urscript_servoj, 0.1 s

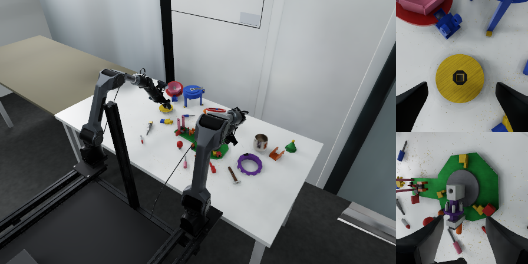R joints 8 108 -72 36 52 -8, 386 -148 119, 16 46 -88, -5 -88 -47, 59. L joints 7 122 -83 -20 25 29, 513 329 56, 49 -5 -87, -9 -100 1, 99. Camera -458 -636 948, 63 45 -63, 59 -81 1
servoj([0.1401, 1.8838, -1.2649, 0.6230, 0.9063, -0.1453]) # right
rq_move(104) # right
servoj([0.1157, 2.1320, -1.4489, -0.3426, 0.4355, 0.5011]) # left
rq_move(1) # left

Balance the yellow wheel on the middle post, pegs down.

servoj([0.1074, 2.1758, -1.4704, -0.3314, 0.4065, 0.4916]) # left
rq_move(0) # left
